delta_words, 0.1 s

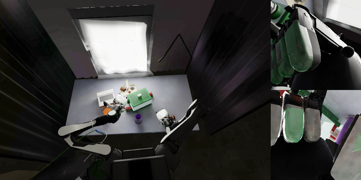R 209 1233 418, -37 92 -11, 29 0 -96, 52, tips 47 110 72, 48 33 75, 23 73 8, 36 71 -7, 49 71 -22. L -157 1068 474, 8 100 0, 29 -2 96, 48, tips 26 -110 77, 27 -35 81, 18 -73 13, 35 -70 1, 50 -70 -13. Camera 1280, -2 86 51, 100 2 0

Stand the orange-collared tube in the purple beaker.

R right 1 down 7 away 1 tipaway 0 open 7t500499500l500500500 L tipaway 0 open 6t500500500i500499500m500500500
